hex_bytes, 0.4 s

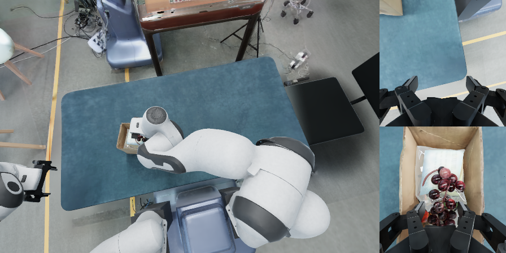R -211 872 223, -29 96 1, 5 0 100, 58. L -554 735 8, 0 100 -4, -3 -4 -100, 85. Camera 1022, 0 95 31, 100 0 0

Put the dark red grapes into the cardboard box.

91680149C8077FA7FA217800800800800800800005
